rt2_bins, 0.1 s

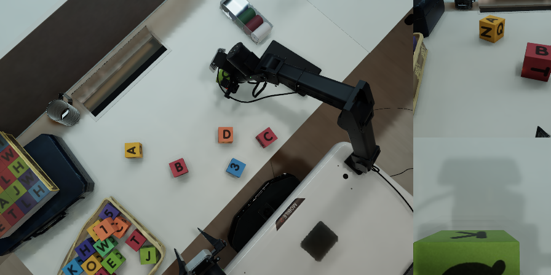R 531 -184 66, 46 14 -88, 30 -95 1, 44. L 241 288 111, 96 -8 -25, -8 -100 -2, 88. Camera 321 131 1059, 11 -11 -99, -71 -70 0

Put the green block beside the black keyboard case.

0 131 120 127 128 128 126 255 128 128 128 128 128 128 0
